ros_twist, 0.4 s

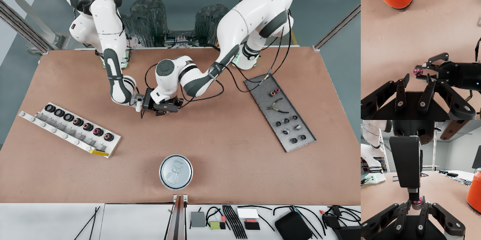R 455 -45 139, 15 96 -23, 99 -15 0, 36. L 453 -42 174, -2 -2 -100, -18 -98 2, 58. Camera 818 25 943, -33 -2 -94, 0 100 -2

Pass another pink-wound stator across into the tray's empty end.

right_twist: {linear: {x: -0.001, y: 0.001, z: 0.001}, angular: {x: 0.00, y: 0.00, z: 0.00}}
right_gripper: {position: 0.000}
left_twist: {linear: {x: 0.000, y: 0.001, z: 0.001}, angular: {x: 0.00, y: -0.01, z: 0.00}}
left_gripper: {position: 0.058}
